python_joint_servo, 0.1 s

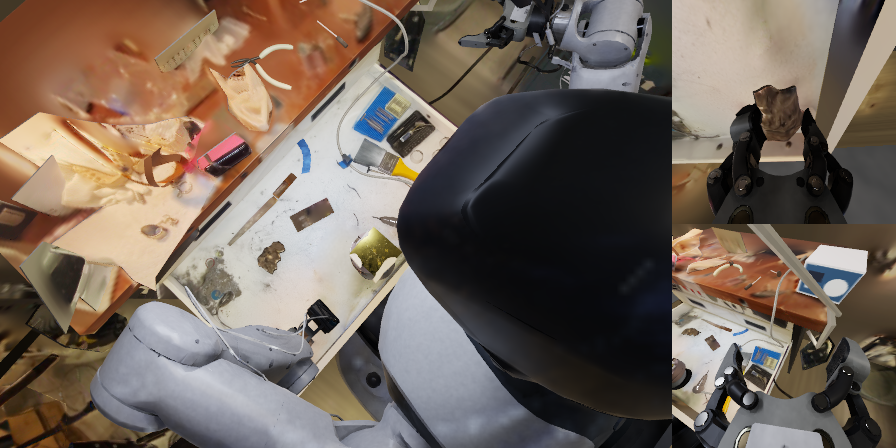R joints -95 -70 149 -119 -14 -49 72, 357 -441 349, 89 37 -25, 39 -92 4, 121. L joints 158 78 -94 -127 17 22 -12, 169 258 34, 0 0 -100, -100 6 0, 48. Camera 177 117 1073, 12 -13 -98, -74 -68 0
right.servo_j([-1.654, -1.222, 2.593, -2.085, -0.250, -0.852, 1.258])
right.gripper.move(0.121)
left.servo_j([2.758, 1.354, -1.634, -2.220, 0.299, 0.391, -0.201])
left.gripper.move(0.048)

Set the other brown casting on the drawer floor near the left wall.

left.servo_j([2.832, 1.369, -1.645, -2.163, 0.291, 0.404, -0.195])
left.gripper.move(0.005)
